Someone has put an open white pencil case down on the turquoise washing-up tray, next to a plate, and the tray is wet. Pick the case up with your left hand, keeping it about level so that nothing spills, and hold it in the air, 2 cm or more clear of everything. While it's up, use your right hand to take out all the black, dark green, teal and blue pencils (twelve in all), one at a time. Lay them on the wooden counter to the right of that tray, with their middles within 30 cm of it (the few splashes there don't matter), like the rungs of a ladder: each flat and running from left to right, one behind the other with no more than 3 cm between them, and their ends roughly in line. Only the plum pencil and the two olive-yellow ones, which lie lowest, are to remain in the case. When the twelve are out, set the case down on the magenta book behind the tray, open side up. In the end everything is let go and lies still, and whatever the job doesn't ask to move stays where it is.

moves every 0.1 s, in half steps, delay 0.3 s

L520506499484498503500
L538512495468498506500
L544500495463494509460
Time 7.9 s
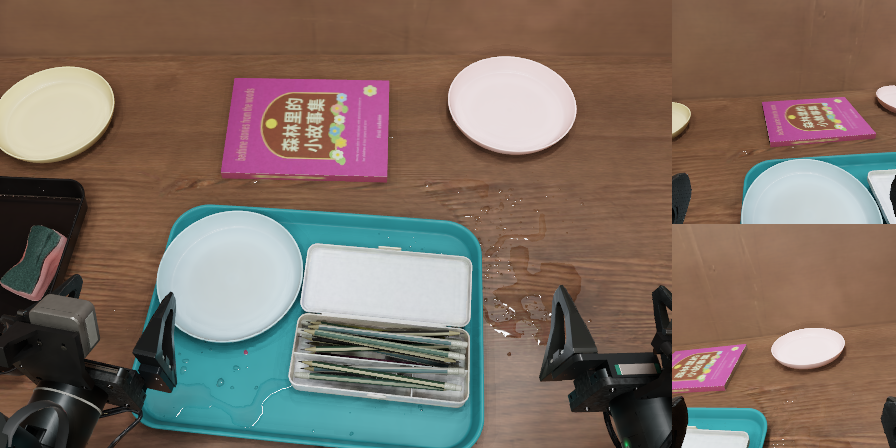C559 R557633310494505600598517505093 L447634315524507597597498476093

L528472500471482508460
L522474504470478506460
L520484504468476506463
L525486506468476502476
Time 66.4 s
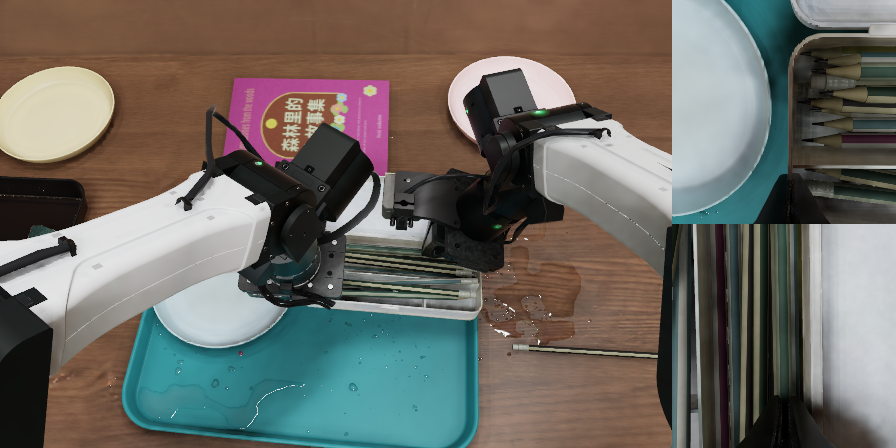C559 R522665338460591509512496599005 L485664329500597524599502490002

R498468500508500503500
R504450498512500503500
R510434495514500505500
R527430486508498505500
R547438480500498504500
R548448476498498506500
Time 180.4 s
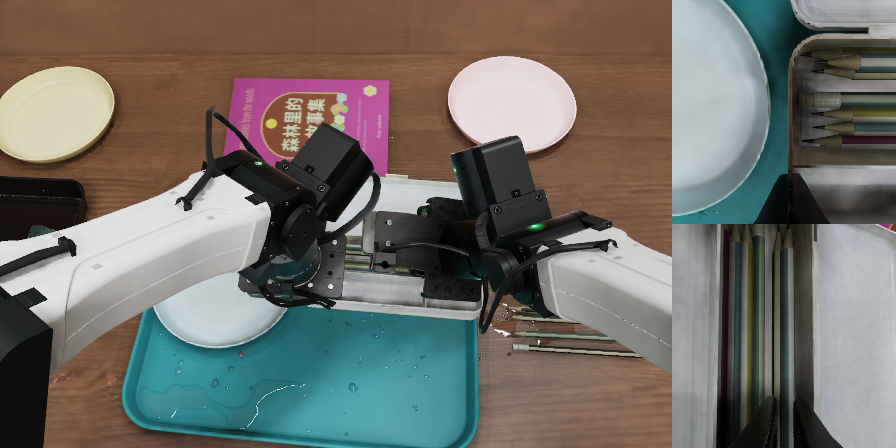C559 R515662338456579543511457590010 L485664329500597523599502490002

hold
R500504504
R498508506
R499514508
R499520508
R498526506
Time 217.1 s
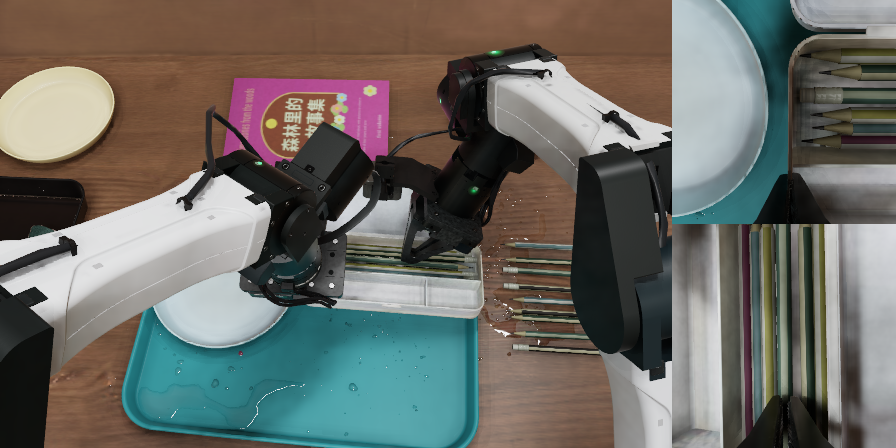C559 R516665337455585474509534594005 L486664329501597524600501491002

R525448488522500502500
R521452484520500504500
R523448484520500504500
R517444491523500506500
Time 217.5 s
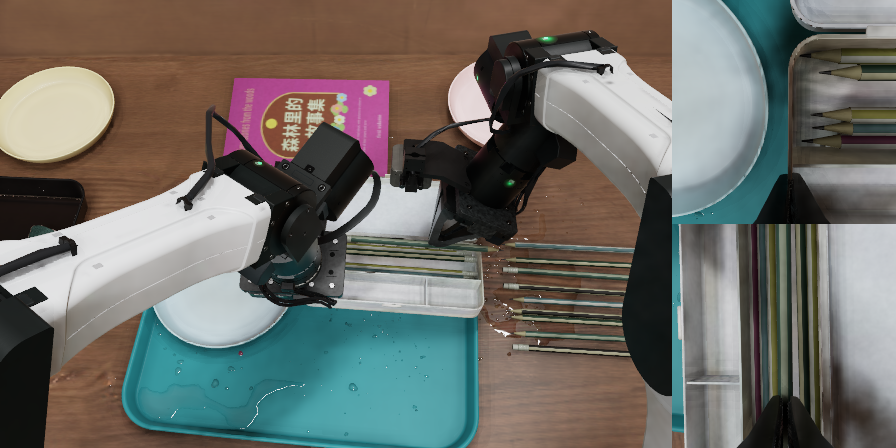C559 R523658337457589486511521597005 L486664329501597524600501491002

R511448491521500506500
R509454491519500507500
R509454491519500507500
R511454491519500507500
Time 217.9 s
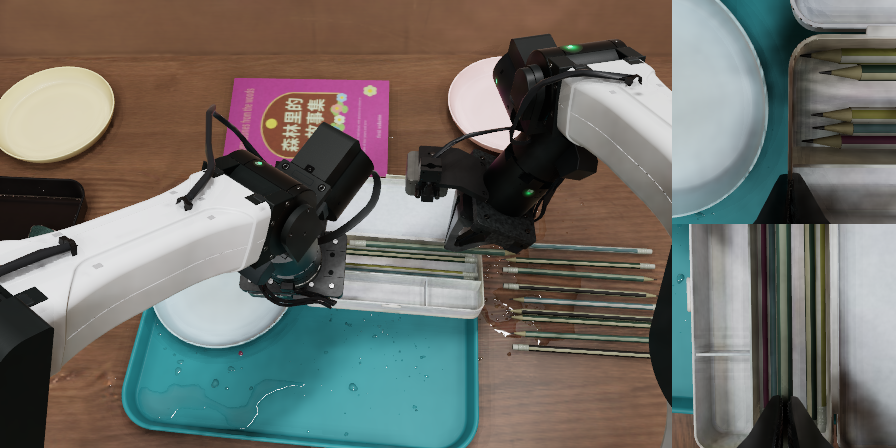C559 R528656335459591491511515598005 L486664329501597524599502490002

R509454491519500507500
R504456496517502507500
R500458498513502509500
R496460498511500509500
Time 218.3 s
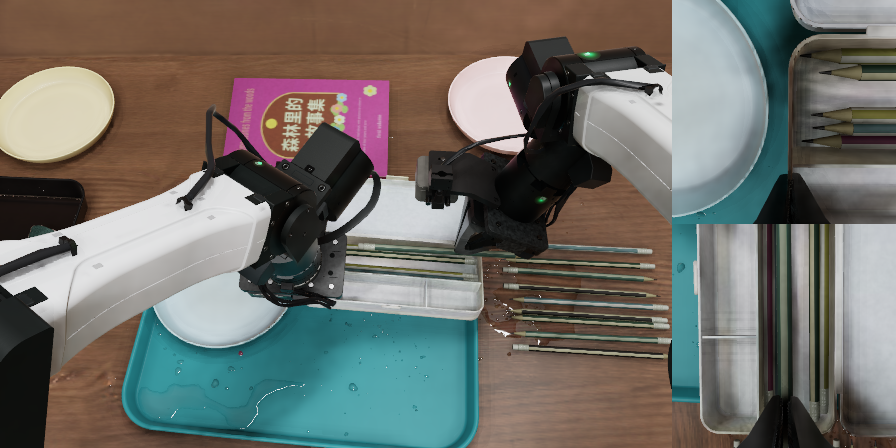C559 R530655333460591494510511599005 L486664329501597523599502490002

R496462498511500509500
R494462498511500509500
R494462498511502509500
R492466499509502509500
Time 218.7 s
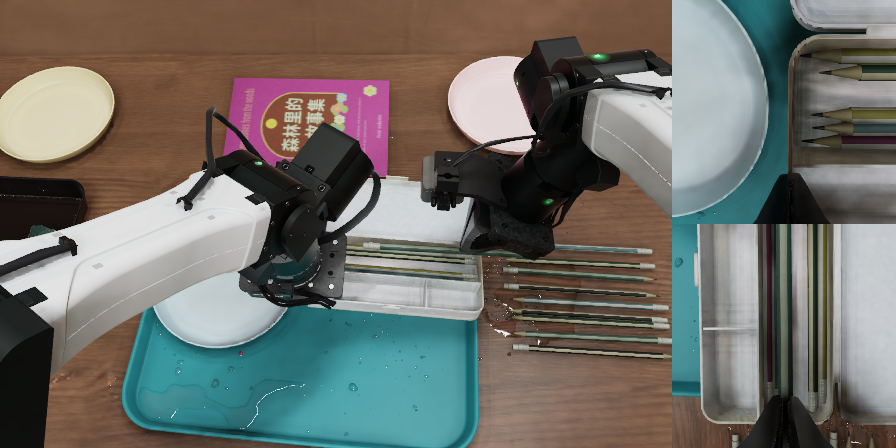C559 R531655333460592496511509599005 L486664329501597523599502489002

R492476499507500508500
R492490499
R496498498
hold
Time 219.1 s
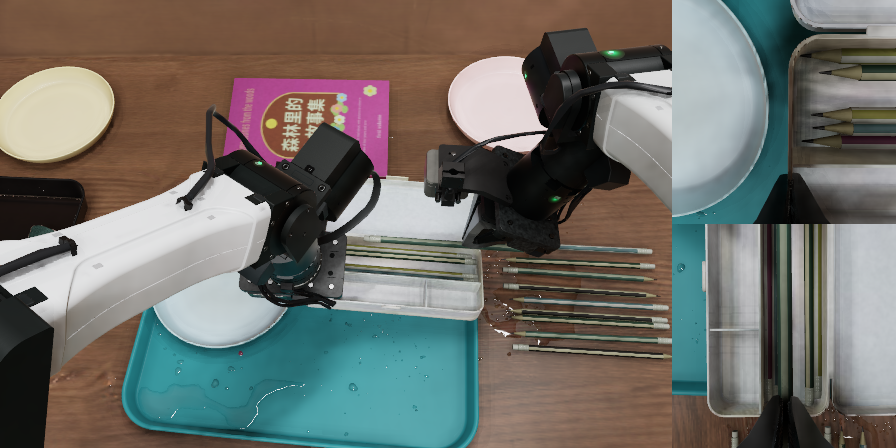C559 R531651333458591500511505599005 L486664329501597523599502489002

hold
hold
hold
R530500502
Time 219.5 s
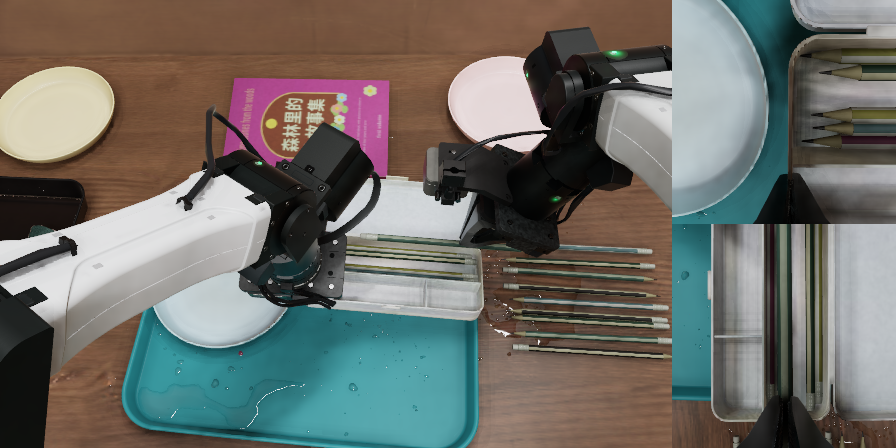C559 R530650333457590500510505599005 L486664329501597523599502489002

R560502504
R583502504
R585502506
R579502514502492498500
R578502526504492498500
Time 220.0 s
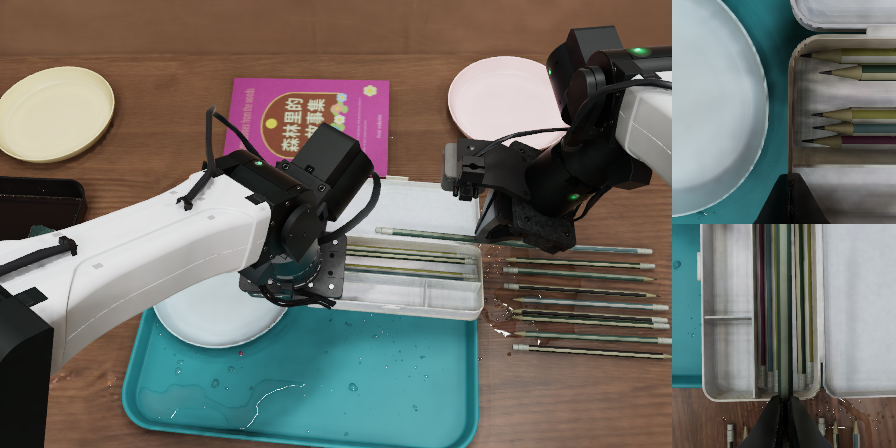C559 R537650334457590502513504599005 L486664329501597523599502489002

R579510534502492496500
R581514536502492496500
R581516538502492496500
R581522540500492496500
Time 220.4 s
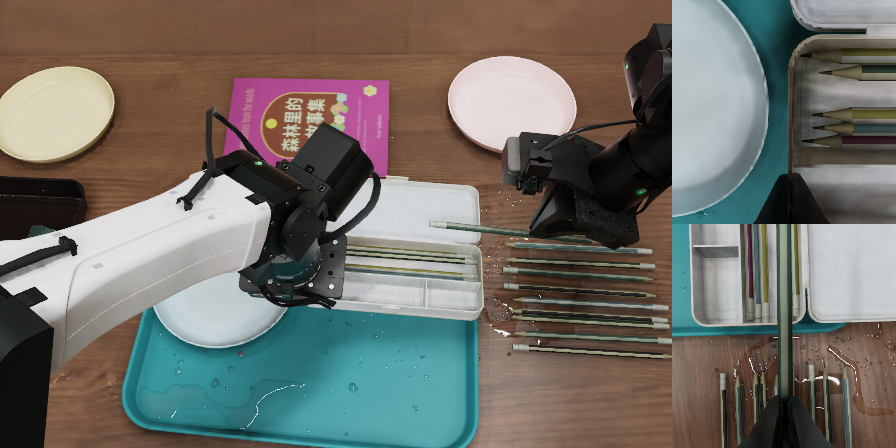C559 R551649335457590503514503599005 L486664329501597523599502489002

R580528544500492494500
R576536545500492494500
R565554541498492494500
R555568540498494494500
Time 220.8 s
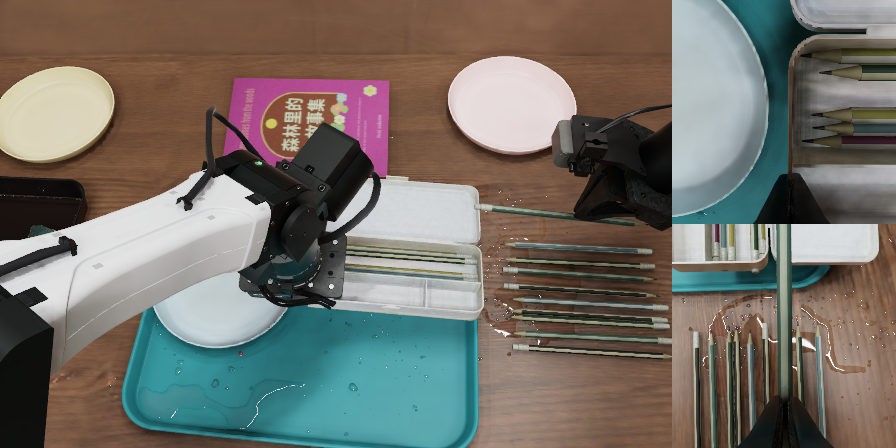C559 R563650341456590504513502599005 L486664329501597523599502489002

R545578537496494494500
R532588532498494494500
R524588528497496492500
R517584517496496494500
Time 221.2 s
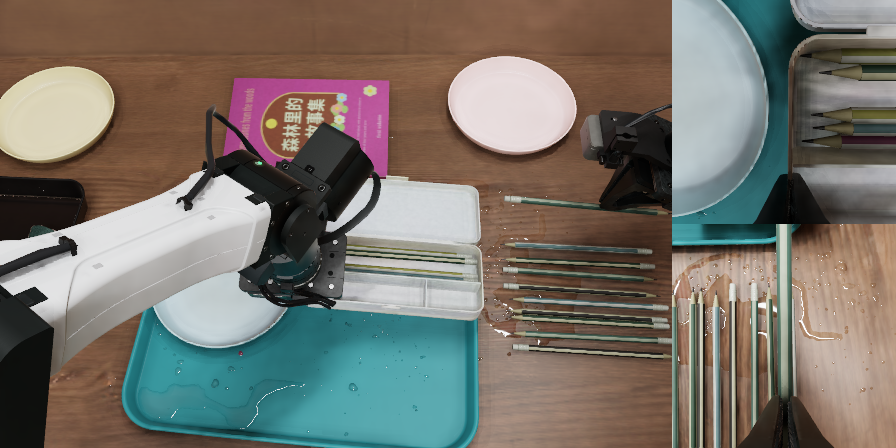C559 R573657347457590504512502599005 L486664329501597523599502489002

R510576505492498495500
R506574498490498497500
R503570492490498497500
R503568490488498499500
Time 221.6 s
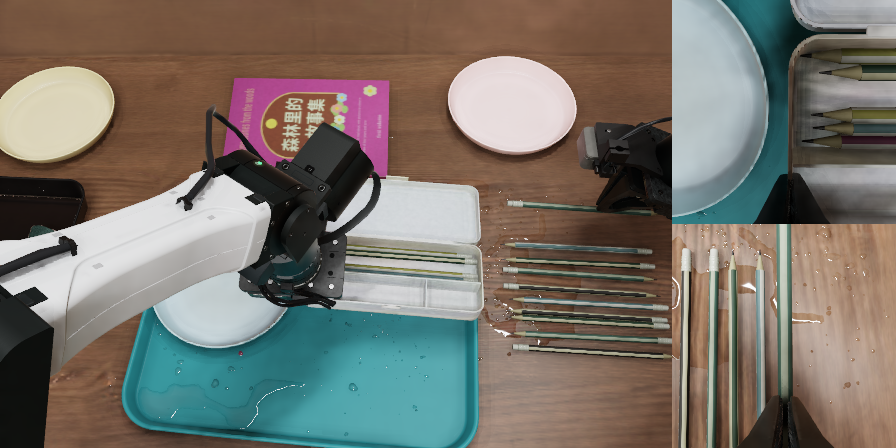C559 R576667353458591507511498599005 L486664329501597523599502489002

R501562488488498499500
R501558490488498499500
R501550488490498499500
R501548488490498497500
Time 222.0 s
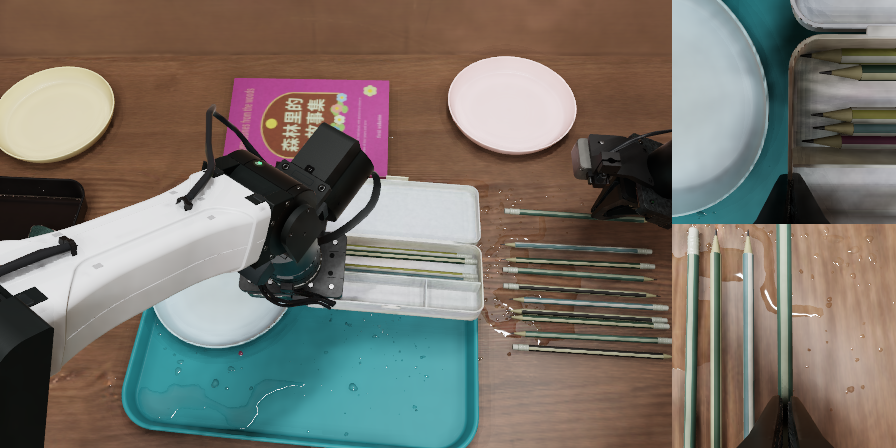C559 R577673354459591507510497599005 L486664329501597523599502489002

R501550488490498497500
R501552488490500499500
R501550486488500499500
R501544484488500499500
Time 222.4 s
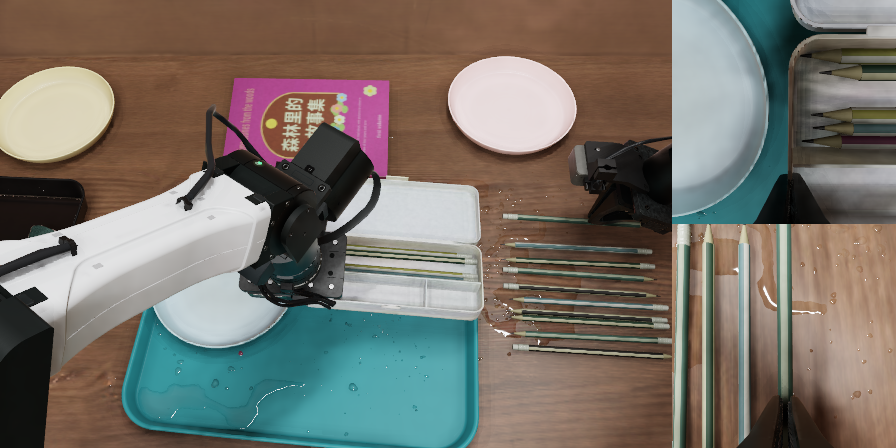C559 R577676354459591507510497599005 L486664329501597523599502489002

R501538486488500499500
R501536488490498499500
R501534488490500499500
R501534488490500499500
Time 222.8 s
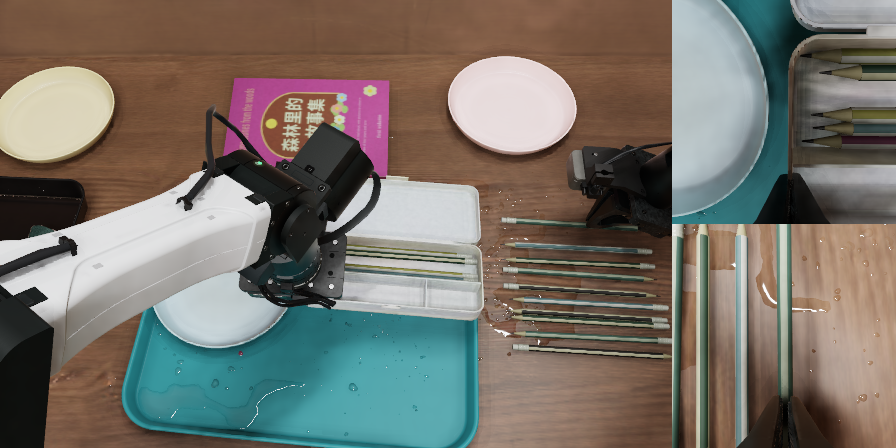C559 R577678354459591507510497599005 L486664329501597523599502489002

R501528490492500499500
R502518494494500498500
R502508498
R502504500
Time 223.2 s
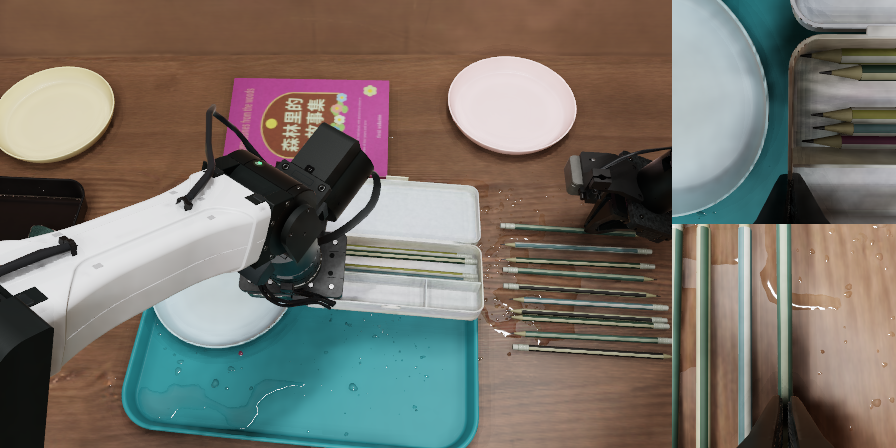C559 R577681353459591504510500599005 L486664329501597523599502489002

hold
hold
R484476501508500497522
R468448500516500495522
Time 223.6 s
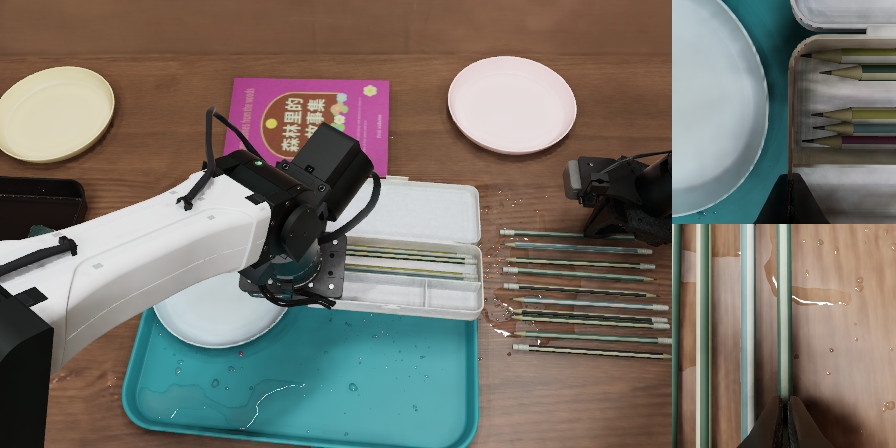C559 R577682352459591503510501599005 L486664329501597523599502489002

R453420493522500494511
R442390498528500496500
R430394497528500498495
R421414486524502500495
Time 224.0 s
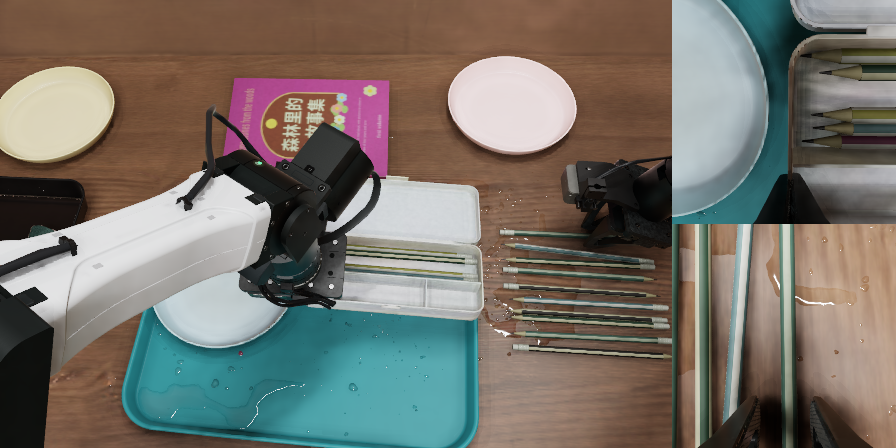C559 R575682351460592505510499599026 L486664329501597523599502489002

R416438476518504505495
R412444470515504507495
R412442472515504507495
R414438474517504509495
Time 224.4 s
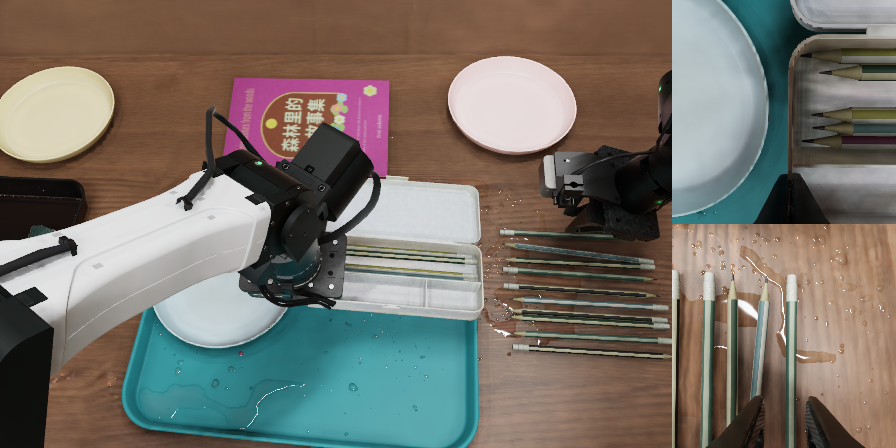C559 R566671350464592516508486599021 L486664329501597523599502489002

R414438474517504509495
R414442470517506509495
R414446470515504507500
R413448468515506507500
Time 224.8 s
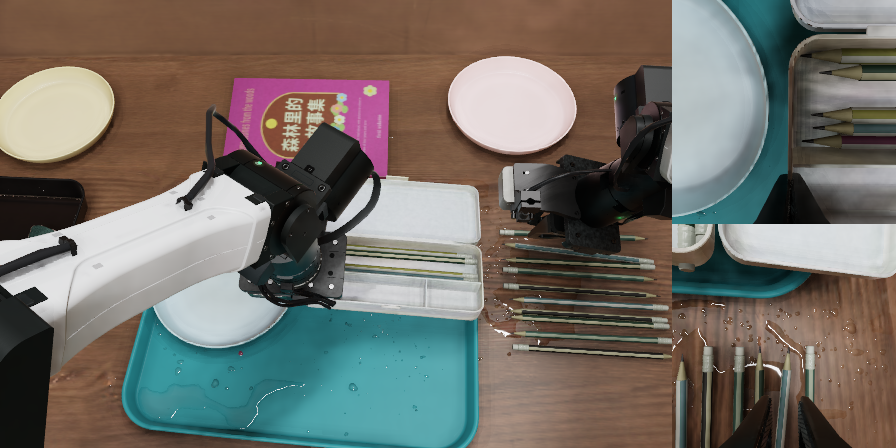C559 R553667346463590522508479598013 L486664329501597523599502489002

R418450470515506507500
R422454470512506505500
R422462474512506505500
R426472477514508505500
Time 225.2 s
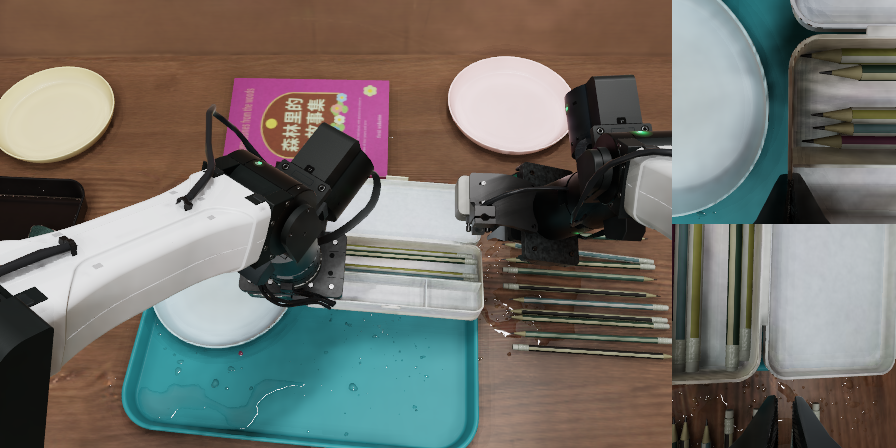C559 R541662342462588528508473596009 L486664329501597523599502489002

R436478477512508505500
R448480478508508505500
R471478486506508504500
R477484492504506504500
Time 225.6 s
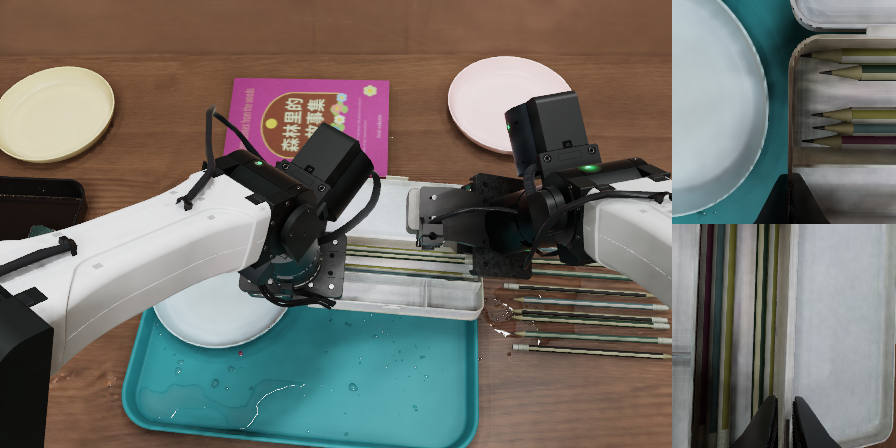C559 R526659338461585535508465594009 L486664329501597523599502489002

R480490496506504504500
R477494494506502504500
R479498492
R481500491
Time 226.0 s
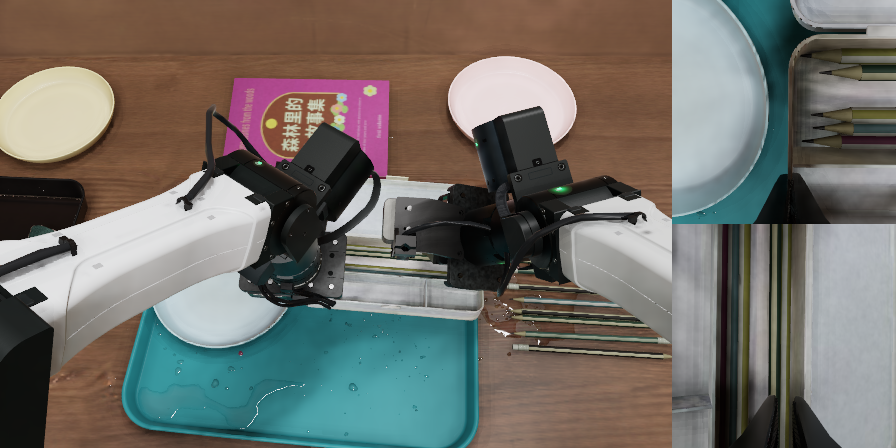C559 R522660337461585536510465593009 L486664329501597523599502489002

R483504493
R485510491
R485512491
R487506491
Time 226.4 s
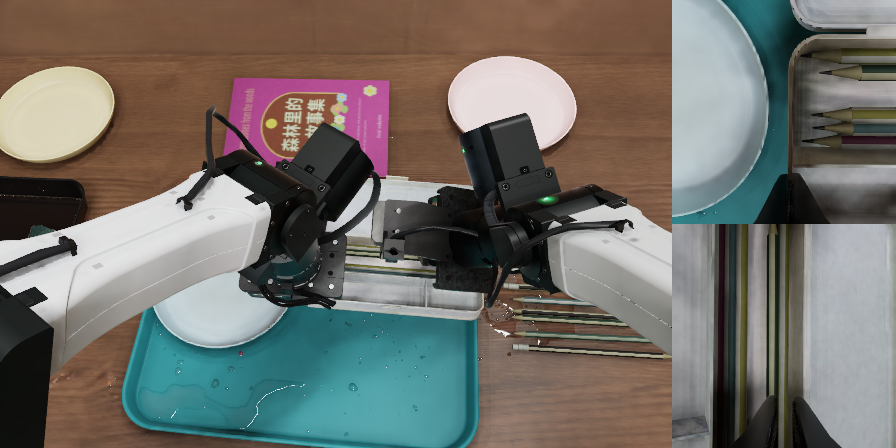C559 R519660337461583539510462592009 L486664329501597523599502489002

R491500491
R493496490
R493496492
R491494493
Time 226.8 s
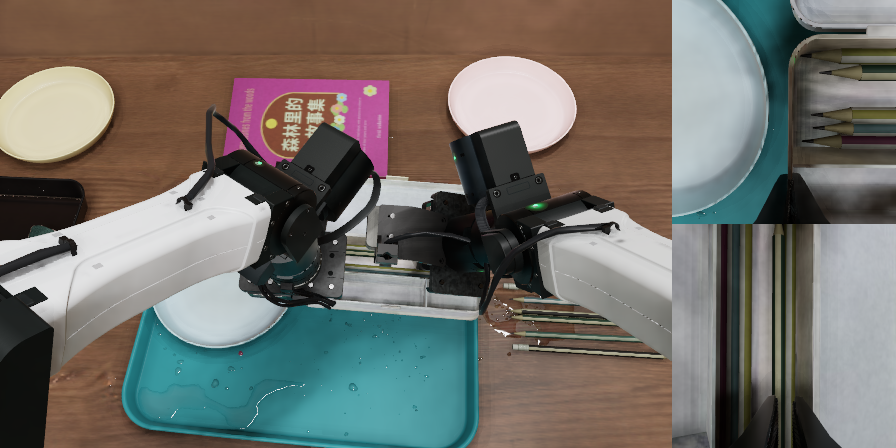C559 R518663337461584539510462592009 L486664329501597523599502489002

R491494493
R493494492
R496492496
R498488500
R498488502
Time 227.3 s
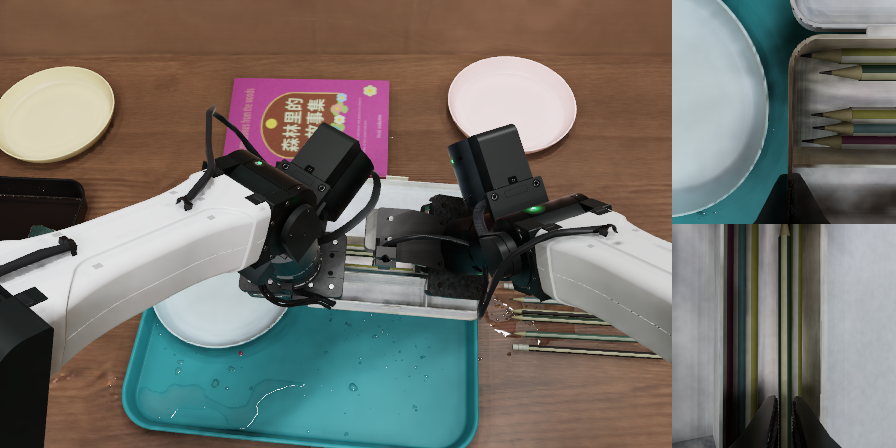C559 R517663337461584538511463592009 L486664329501597523599502489002

R498488502
R498490500
R498494500
hold
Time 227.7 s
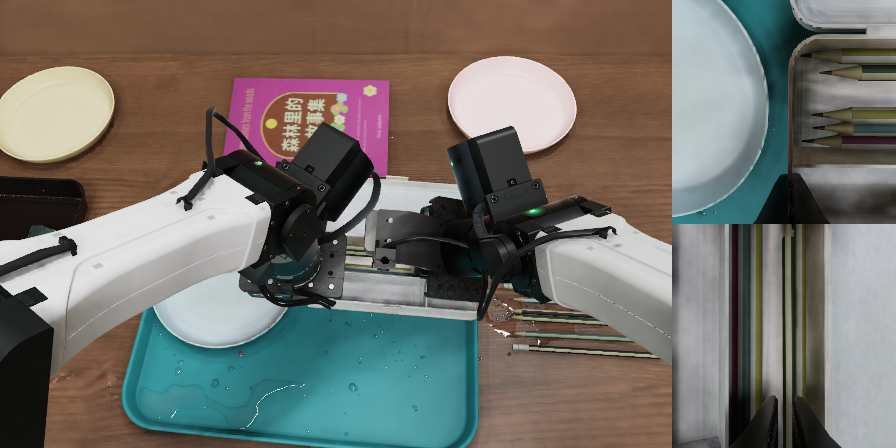C559 R517663336461584538511463592009 L486664329501597523599502489002

hold
hold
R496508502
R496514506
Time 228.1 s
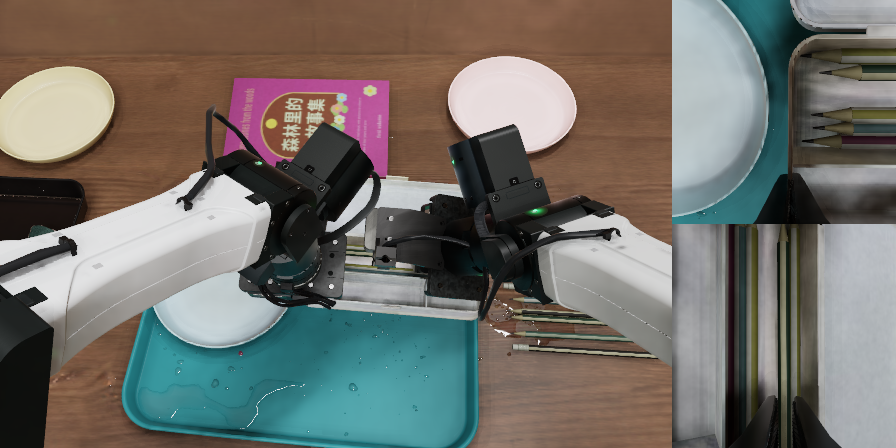C559 R517662336461583539511462592009 L486664329501597523599502489002

R496516504
R498524502
R498532502492500499500
R498536502492500499500
R498530502494500498500
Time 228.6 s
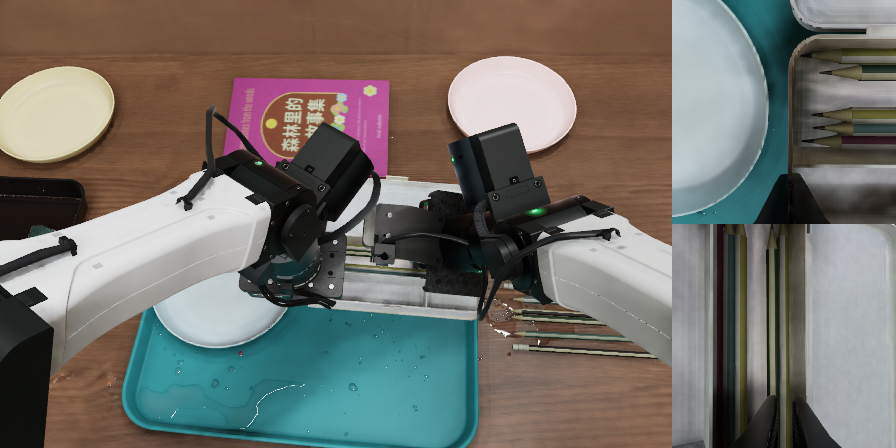C559 R517661338460582541511460591009 L486664329501597523599502489002

R498526504
R498530504
R498530502494500498500
R500528498492500499500
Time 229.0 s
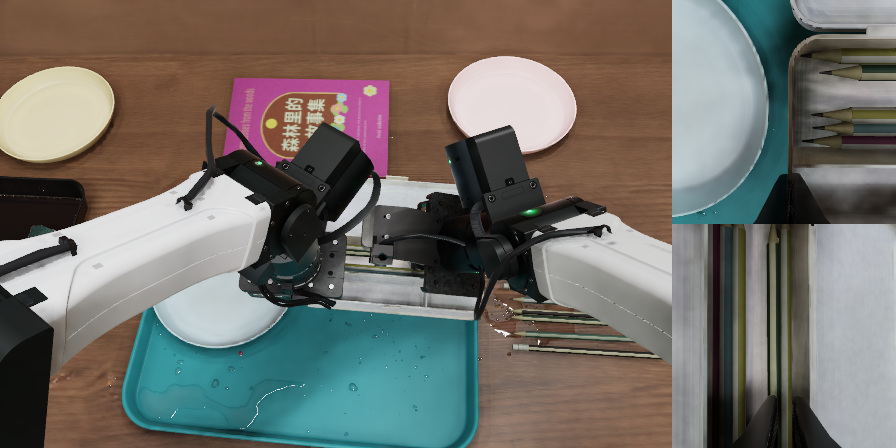C559 R516663338460582541511460591009 L486664329501597523599502489002

R500522498494500498500
R500520498
R500520498
R500520498
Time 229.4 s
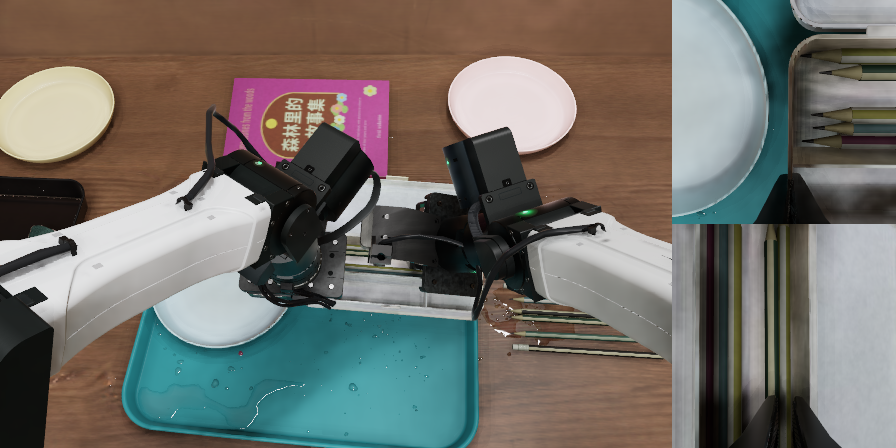C559 R516665339460582541511460591009 L486664329501597523599502489002

R500514498
R500508500
R500504502
hold
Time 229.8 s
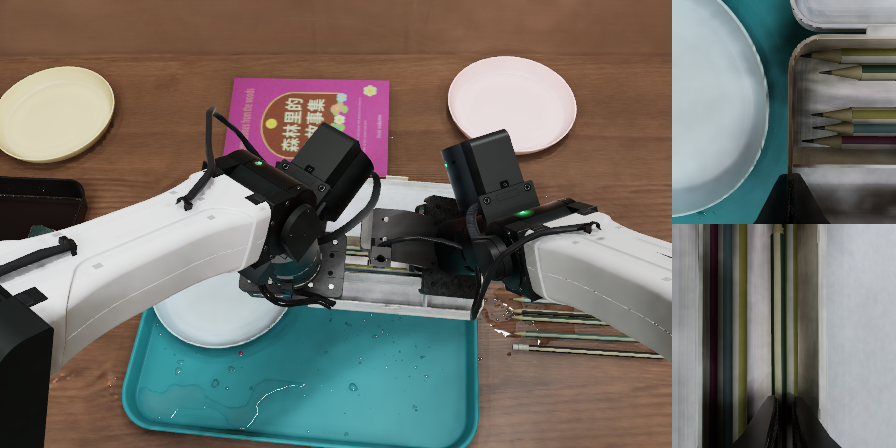C559 R516666339461583540511461592009 L486664329501597523599502489002

hold
hold
R502502502
R502504500
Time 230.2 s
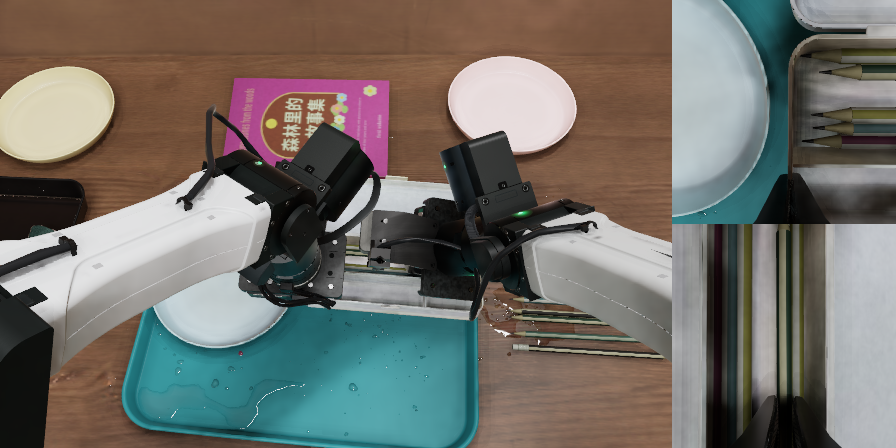C559 R516667339460583539511462592009 L486664329500597523599502490002

R502504500
R502504500
R502504498
R502504498
R502504498
R502504498
R502504498
R504504498
R504504498
R504504498
R504504498
R504504498
R502502498
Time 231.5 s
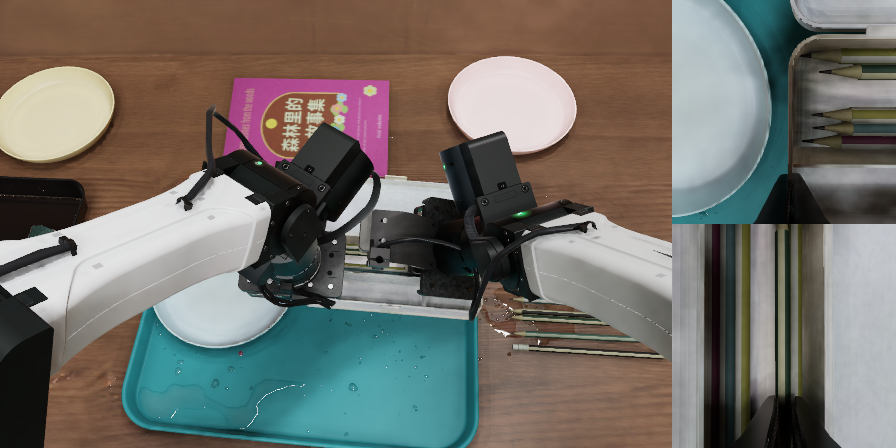C559 R516667339460583539511462592009 L485664329500597524599502490002

R504502498496500498495
R504502496496500498495
R502502498
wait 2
R502498502500500500508
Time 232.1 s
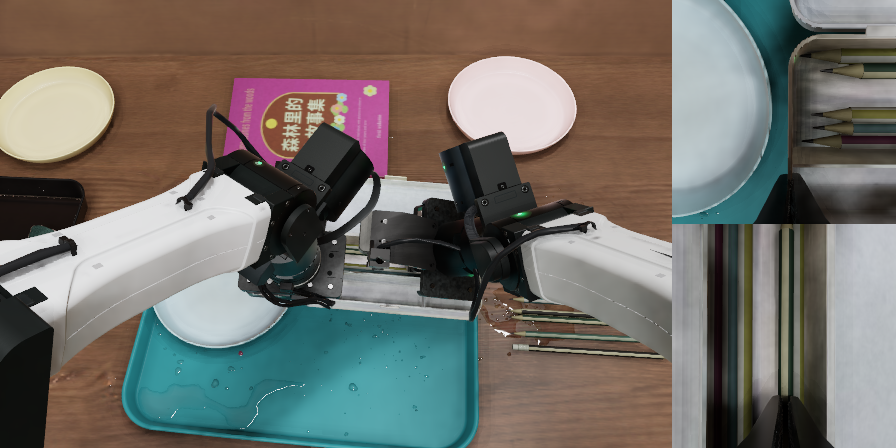C559 R516667339460583539511462592005 L485664329500597524599503489002

hold
hold
hold
hold
